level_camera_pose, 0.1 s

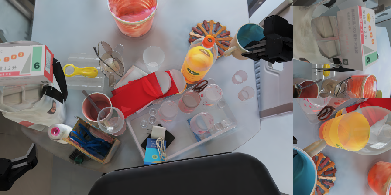R 308 718 313, -53 83 16, 15 -10 98, 9. L -326 641 46, 9 60 80, 99 0 -11, 107. Camera 898, 0 97 23, 100 0 0
R577679328447583516515490598009 L418660261509560580599500489107

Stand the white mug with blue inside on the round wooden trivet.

R576680332448583518518490598000
